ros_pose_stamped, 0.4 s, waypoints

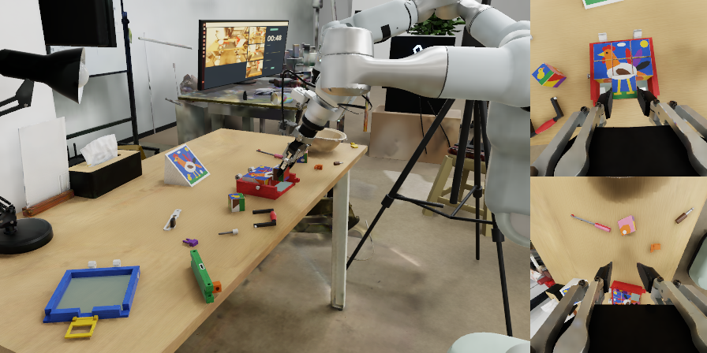R 619 -259 141, 29 8 -95, -96 3 -29, 47. L 590 -18 61, 49 -2 -87, -5 -100 0, 38. Camera 121 1120 484, 40 -86 -33, -91 -42 0
right_pose: {position: {x: 0.6193, y: -0.2588, z: 0.1411}, orientation: {x: -0.692, y: 0.705, z: -0.073, w: 0.135}}
right_gripper: {position: 0.0465}
left_pose: {position: {x: 0.5900, y: -0.0178, z: 0.0609}, orientation: {x: 0.967, y: -0.024, z: 0.252, w: 0.005}}
left_gripper: {position: 0.0377}

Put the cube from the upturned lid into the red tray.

right_pose: {position: {x: 0.6195, y: -0.2585, z: 0.1412}, orientation: {x: -0.692, y: 0.705, z: -0.073, w: 0.135}}
right_gripper: {position: 0.0469}
left_pose: {position: {x: 0.5907, y: -0.0182, z: 0.0472}, orientation: {x: 0.967, y: -0.024, z: 0.252, w: 0.006}}
left_gripper: {position: 0.0267}
